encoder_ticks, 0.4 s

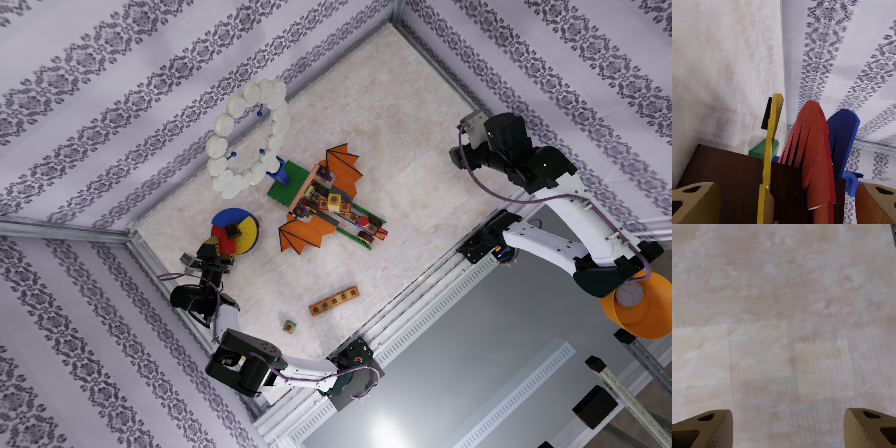R joints -6 59 54 -50 6 -1, 269 -348 181, 54 -17 -82, -14 -98 11, 48. L joints 23 134 73 39 67 -78, 521 345 64, 67 -73 -16, 22 -1 98, 59. Camera 259 98 950, 9 -6 -99, -65 -76 -1
1976,2721,2662,1479,2116,2031,48,2315,3577,2874,2495,2816,1161,59

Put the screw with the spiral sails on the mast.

1976,2721,2662,1479,2116,2031,48,2314,3577,2875,2524,2791,1159,59
